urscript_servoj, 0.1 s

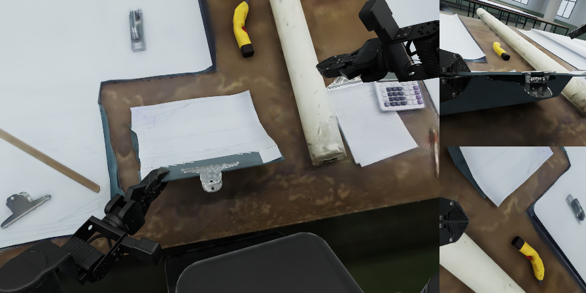R joints -61 -79 48 -112 -68 59 27, 504 -298 233, 43 44 -79, 71 -70 -1, 0. L joints -44 96 -91 -153 -13 20 10, 320 131 169, 66 -62 -43, -54 0 -84, 4. Camera 153 23 859, 29 -5 -95, -17 -98 0
servoj([-1.0619, -1.3804, 0.8453, -1.9613, -1.1826, 1.0313, 0.4643]) # right
rq_move(255) # right
servoj([-0.7695, 1.6734, -1.5851, -2.6664, -0.2257, 0.3556, 0.1775]) # left
rq_move(245) # left

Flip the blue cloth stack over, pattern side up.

servoj([-0.6851, 1.6457, -1.6729, -2.6450, -0.3469, 0.3905, 0.2720]) # left
rq_move(255) # left
